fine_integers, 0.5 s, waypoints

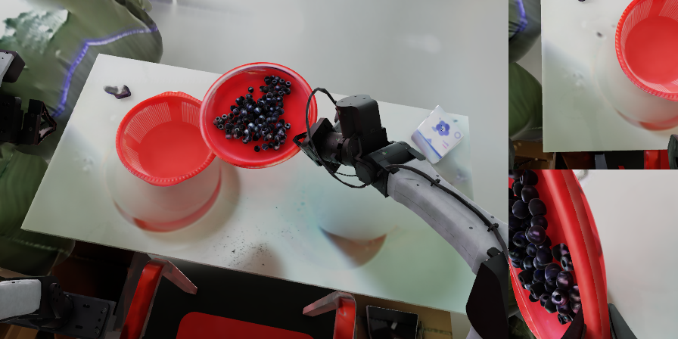R 415 -38 144, 41 62 -67, -18 -66 -73, 12. L 268 432 304, 45 -2 -89, 1 -100 2, 98. Camera -5 2 857, 42 6 -90, 18 -98 2
41536,-3814,14427,-22964,4283,-4039,1228,26844,43247,30427,30366,240,7182,9820

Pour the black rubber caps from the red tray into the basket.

44736,1931,19194,-22394,3963,-5864,0,26849,43247,30439,30365,237,7190,9820
